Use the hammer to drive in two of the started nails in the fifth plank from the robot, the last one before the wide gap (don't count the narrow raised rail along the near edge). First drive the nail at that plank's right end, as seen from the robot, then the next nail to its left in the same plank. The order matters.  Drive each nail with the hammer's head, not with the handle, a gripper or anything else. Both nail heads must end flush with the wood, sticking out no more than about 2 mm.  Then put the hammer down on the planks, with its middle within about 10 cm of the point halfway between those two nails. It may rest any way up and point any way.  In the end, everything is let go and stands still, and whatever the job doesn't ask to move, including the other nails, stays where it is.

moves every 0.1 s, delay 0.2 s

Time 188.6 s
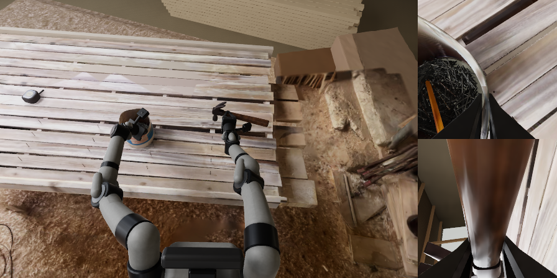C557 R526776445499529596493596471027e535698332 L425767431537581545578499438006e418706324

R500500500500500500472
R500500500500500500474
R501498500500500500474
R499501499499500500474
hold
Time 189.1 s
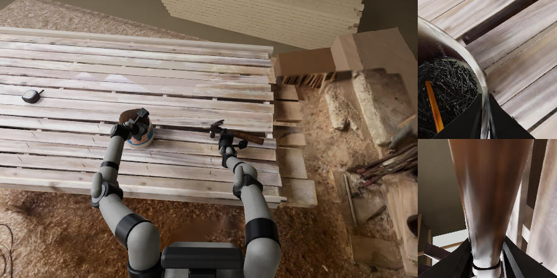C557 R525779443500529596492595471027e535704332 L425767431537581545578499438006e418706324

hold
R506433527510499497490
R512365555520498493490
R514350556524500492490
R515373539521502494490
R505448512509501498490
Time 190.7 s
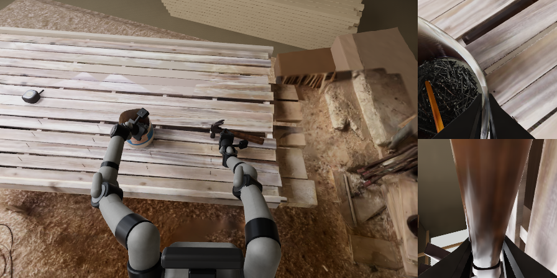C557 R526780443500531595491595469027e535705331 L425767431537581545578499438006e418706324

hold
hold
hold
hold
R504432526512499496490
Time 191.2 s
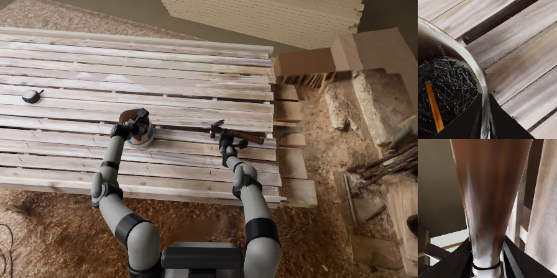C557 R526780443500531595491595469027e535702331 L425767431537581545578499438006e418706324

R508363553523498492490
R513350556526499492490
R513373539522501494490
R504448512509500498490
R499495501
R491577479489500505490
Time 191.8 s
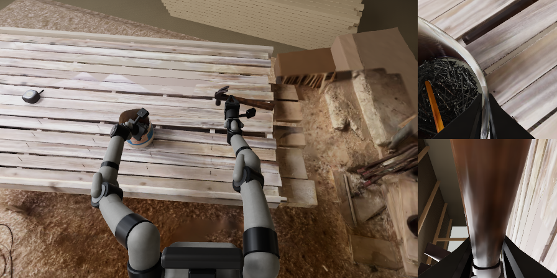C557 R531730460501504600503600496027e534693331 L425767431537581545578499438006e418706324

R484642460479500509490
R477673436474501511490
R468682416470500512490
R488532483495499503490
R500500500500500500473
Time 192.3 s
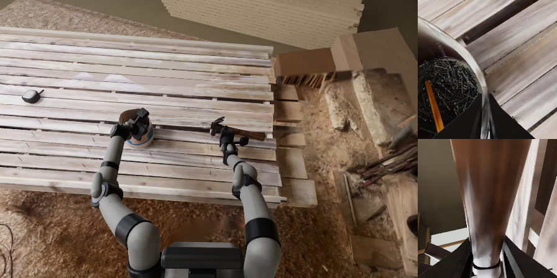C557 R527782443501529596491595471029e535705331 L425767431536581545578500438006e418706324

R500500500500500500474
R501498501500500500474
R499499500500500500474
hold
hold
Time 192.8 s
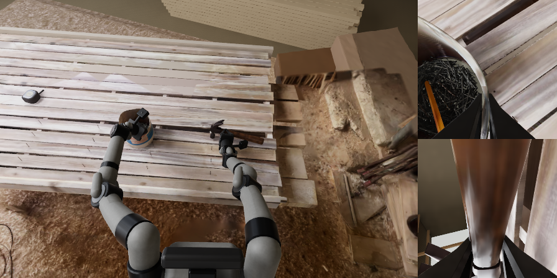C557 R526781443500530595492595470027e535704331 L425767431536581545578500438006e418706324

R505432527510499496490
R510363554520498492490
R515349556525499492490
R514371540522501494490
R506447513509501498490
R500495501
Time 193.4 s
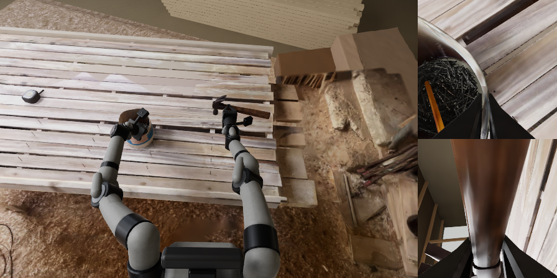C557 R530733460500506600502600494027e534695332 L425767431536581545578500438006e418706324

R491578478488500505490
R484642460479500509490
R478673436474501511490
R469681416471500512490
R489530483496499503490
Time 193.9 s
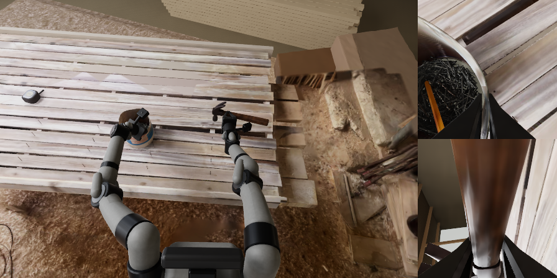C557 R526778445500530595493595470027e534699332 L425767431536581545578500438006e418706324

R500500500500500500473
R500500500500500500474
R500500500500500500474
R499502499499500500474
R507433526510499496490
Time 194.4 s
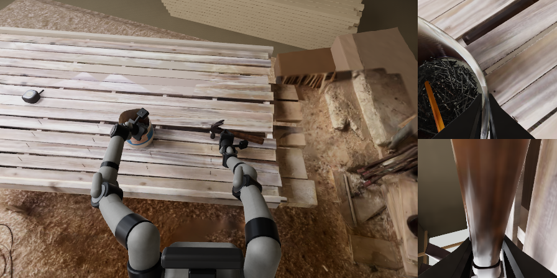C557 R526781443500532595492594468027e535703331 L425767431536581545578500438006e418706324

R513364552521499493490
R516350554525500493490
R515374539522501494490
R507449513510500498490
R500496501
R491577478489500505490
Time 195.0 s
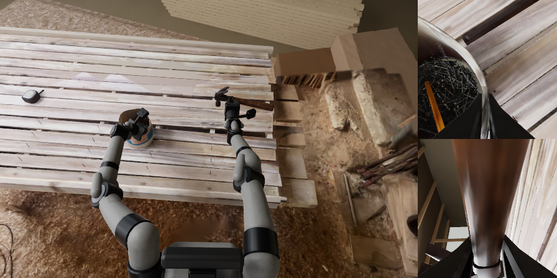C557 R531731460501507600502600493027e534693331 L425767431536581545578500438006e418706324

R484639459480500508490
R477671435474501510490
R468680416471500512490
R489531483495500503490
R500500500500500500472
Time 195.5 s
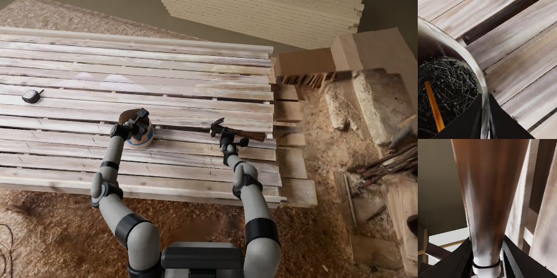C557 R528783442501531595491595469029e535705331 L425767431536581545578500438006e418706324

R500500500500500500474
R501499500500500500474
R500501499499500500474
hold
hold
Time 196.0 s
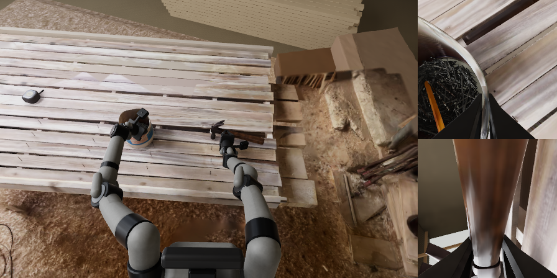C557 R527782443501532595492594468027e535705331 L425767431536581545578500438006e418706324

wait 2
R503433528512499496490
R507364556523497492490
R512350558527498491490
R512371541523500493490
R505446513510500498490
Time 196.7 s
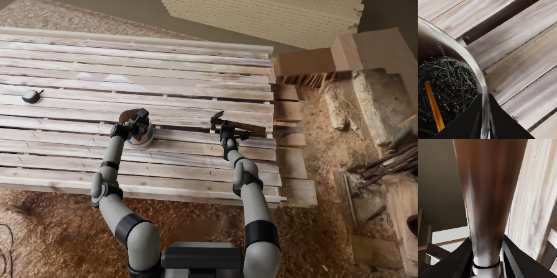C557 R528748456499514599500599486027e535699332 L425767431536581545578500438006e418706324

R501494501
R492576478489500505490
R485639460479500509490
R478670436474501511490
R471679417471501511490
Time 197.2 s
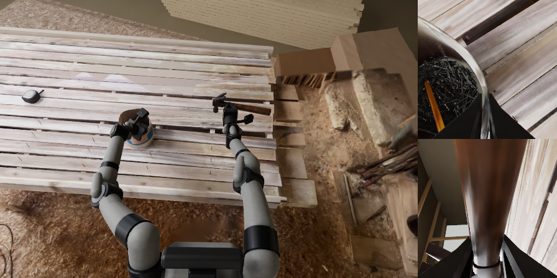C557 R528757453499518598498598482027e534695332 L425767431536581545578500438006e418706324

R487531483496500503490
R497429532509496495471
R498421534510496495471
R504429531512498497473
R508471496502501501474
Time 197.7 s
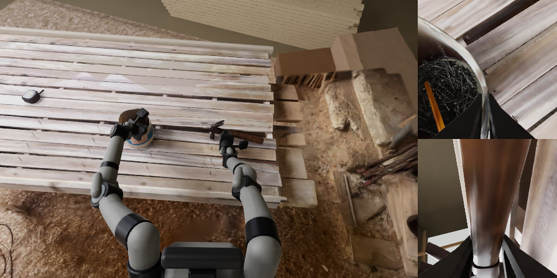C557 R525774447498528596495596472027e536704331 L425767431536581545578500438006e418706324

R508509463492501504474
R510517459494501502490
R512505474
R514487496506502499490
R511482507506502499490
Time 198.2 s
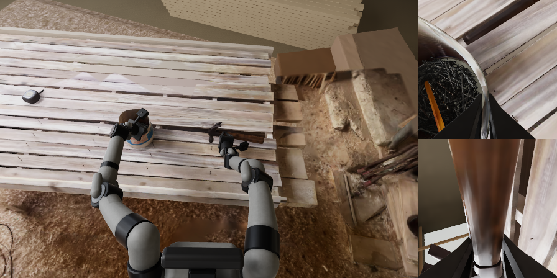C557 R525777433496535593492593464027e542692331 L425767431536581545578500438006e418706324

R506485509505501499490
R503490506503501499490
R502490506503501500490
R503490506503501500490
R502491506503500500490
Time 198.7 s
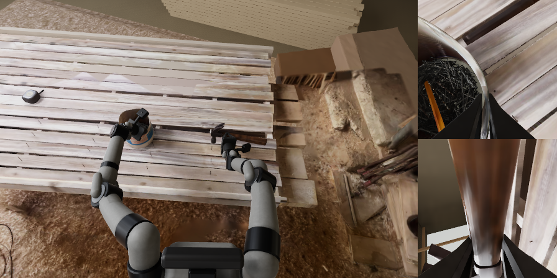C557 R527774433497533594493594466027e543690331 L425767431536581545578500438006e418706324

R501493504
R500497502
hold
hold
hold
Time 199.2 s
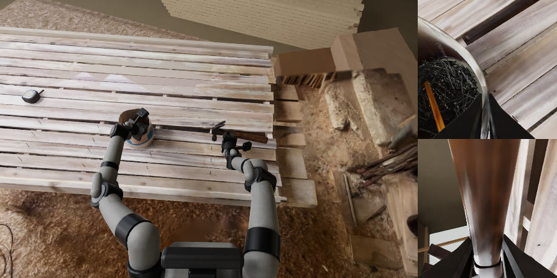C557 R528772435498531595493595469027e542689331 L425767431536581545578500438006e418706324

R503442545513500496490
R507384591525501492490
R506385575523501494490
R500425533513500496490e483498500
R491487504
R487515496496497500490
R485587476485498505490
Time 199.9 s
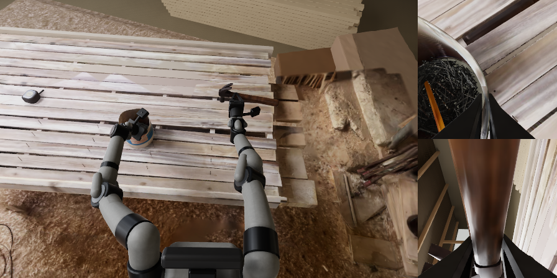C557 R534730461502501600502600499027e535693331 L425767431536581545578500438006e418706324

R483647458476499508490
R476683431470500510490
R463696410467498511490
R482545475491498503490
R500500500500500500473
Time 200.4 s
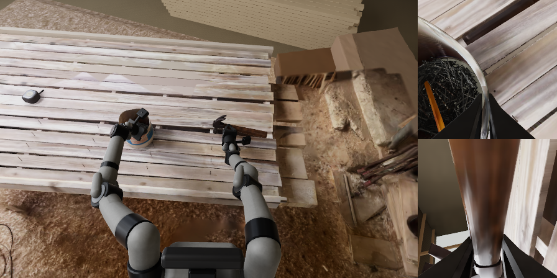C557 R528784442502529596489595471029e535706331 L424767431536581545578500438006e418706324

R500500500500500500473
R499502499499499500473
R497502499
R498503499
R499433522514497494490
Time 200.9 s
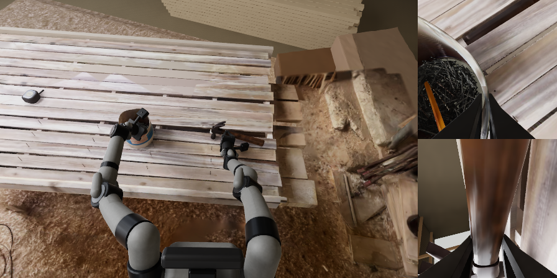C557 R528783442501529596490595471028e536705331 L424767431536581545578500438006e418706324

R501363546530495487490
R506353549531497488490
R510385533521499492490
R504461508505500496490
R501506498
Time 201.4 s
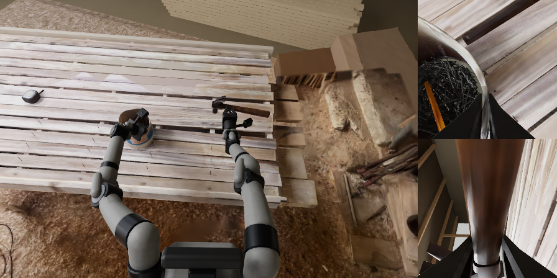C557 R529732458499493600503600507027e535695332 L424767431536581545578500438006e418706324

R491588475485499504490
R484654456475499508490
R476684431470500510490
R464692410467499511490
R483542477492498502490
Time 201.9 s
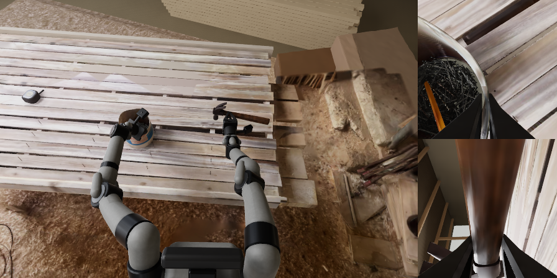C557 R528776444500517599495598483027e536700332 L424767431536581545578500438006e418706324

R500500500500500500472
R500500500500500500474
R499501499499499500474
R499502500498499499474
R499502499
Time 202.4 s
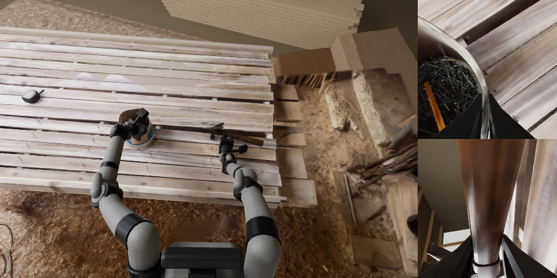C557 R526783440501519598493598481027e536709331 L424767431536581545578500438006e418706324

R499502499
R499502499
R499503499
R499502499
hold
R504433525511498495490
R507364551523496490490
